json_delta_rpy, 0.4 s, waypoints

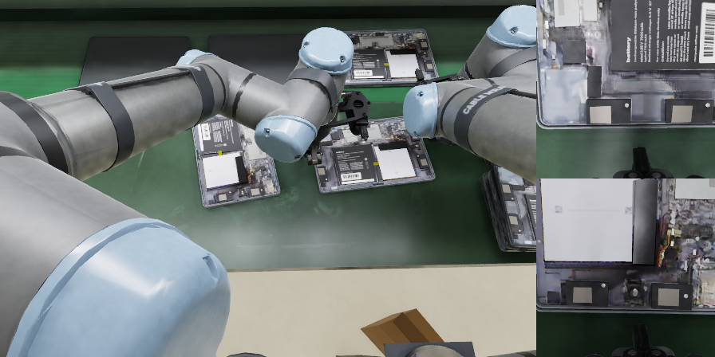R 494 -386 37, 0 0 -100, 99 12 0, 0. L 458 -98 33, 0 0 -100, -99 -12 0, 0. Camera 80 -4 747, 41 -2 -91, -2 -100 1

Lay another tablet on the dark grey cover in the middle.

{"right": {"position": {"x": -4.5, "y": -5.2, "z": -13.4}, "rotation": {"roll": 0.0, "pitch": 0.0, "yaw": -0.3}}, "left": {"position": {"x": -1.3, "y": -3.9, "z": -9.5}, "rotation": {"roll": -0.1, "pitch": -0.1, "yaw": -0.1}}}
